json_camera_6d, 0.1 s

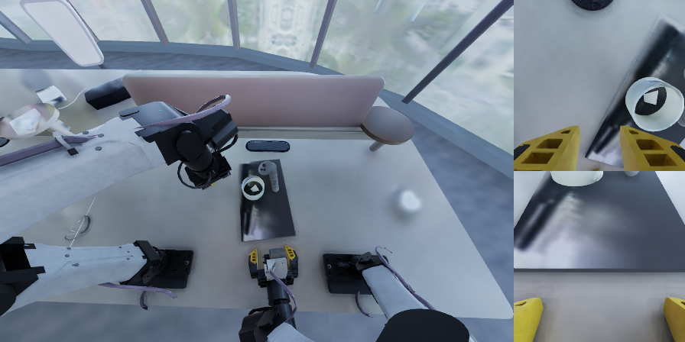R 47 267 478, -8 -52 85, 99 -10 3, 93. L -124 22 444, 0 34 94, 86 -49 17, 29. Camera 560, 0 -45 -89
{"right": {"position": [0.047, 0.267, 0.478], "rotation": [-0.072, -0.847, -0.527, 0.994, -0.103, 0.029], "gripper": 0.093}, "left": {"position": [-0.124, 0.022, 0.444], "rotation": [-0.515, -0.806, 0.294, 0.857, -0.485, 0.172], "gripper": 0.029}}

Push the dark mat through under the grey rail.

{"right": {"position": [0.047, 0.267, 0.478], "rotation": [-0.071, -0.848, -0.526, 0.994, -0.101, 0.028], "gripper": 0.094}, "left": {"position": [-0.158, 0.014, 0.426], "rotation": [-0.492, -0.828, 0.270, 0.871, -0.470, 0.146], "gripper": 0.030}}
